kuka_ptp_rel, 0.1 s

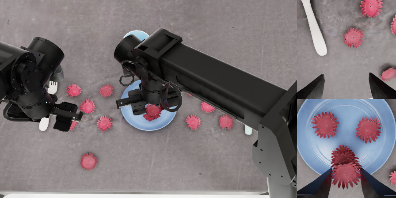R joints 46 118 97 -69 0 30, 276 -22 58, -2 -1 -100, 26 -96 1, 36. L joints -23 85 64 -70 0 -7, 226 212 94, -1 0 -100, -25 -97 0, 57. Camera -5 6 730, 42 -2 -91, 0 -100 2

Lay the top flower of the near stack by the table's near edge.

R: PTP_REL {A1 -0.10, A2 -0.14, A3 0.21, A4 -0.41, A5 0.00, A6 -0.10}
R: GRIP(30.9)
L: GRIP(57.5)
